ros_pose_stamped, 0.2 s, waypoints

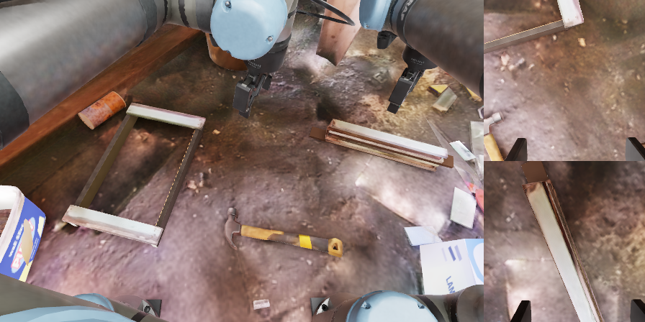R 480 -390 181, -11 -6 -99, 77 -64 -4, 88. L 428 -38 235, 3 7 -100, 86 -51 -1, 88. Camera 6 1 701, 51 -2 -86, -1 -100 2
right_pose: {position: {x: 0.4798, y: -0.3905, z: 0.1812}, orientation: {x: 0.902, y: 0.426, z: -0.063, w: 0.005}}
right_gripper: {position: 0.0876}
left_pose: {position: {x: 0.4279, y: -0.0378, z: 0.2354}, orientation: {x: -0.867, y: -0.497, z: -0.031, w: 0.023}}
left_gripper: {position: 0.0876}

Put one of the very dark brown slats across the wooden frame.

right_pose: {position: {x: 0.4682, y: -0.3706, z: 0.1572}, orientation: {x: 0.833, y: 0.554, z: -0.011, w: 0.001}}
left_pose: {position: {x: 0.4347, y: -0.0853, z: 0.2073}, orientation: {x: -0.825, y: -0.565, z: -0.005, w: 0.005}}
